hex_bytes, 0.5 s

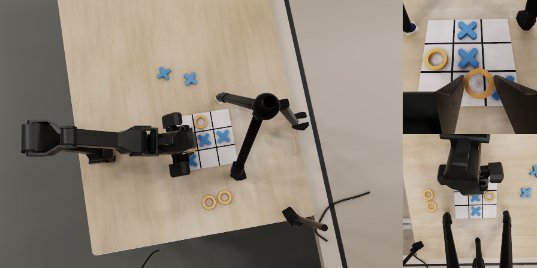R -37 1335 166, 56 82 9, 16 0 -99, 37. Camera 1382, 0 99 15, 100 0 0

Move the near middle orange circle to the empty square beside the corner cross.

978A1CA097EC7EC7F8B70
